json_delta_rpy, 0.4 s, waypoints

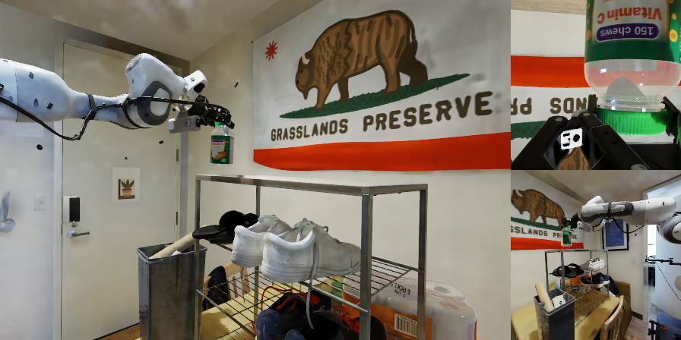R 780 230 803, 93 16 -34, -17 99 0, 59. Camera 279 -504 662, 66 75 -1, 75 -66 2

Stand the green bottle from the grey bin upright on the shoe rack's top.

{"arm": {"position": {"x": 19.9, "y": -1.5, "z": -22.0}, "rotation": {"roll": -0.4, "pitch": -0.1, "yaw": -0.2}, "grip": 0.22}}
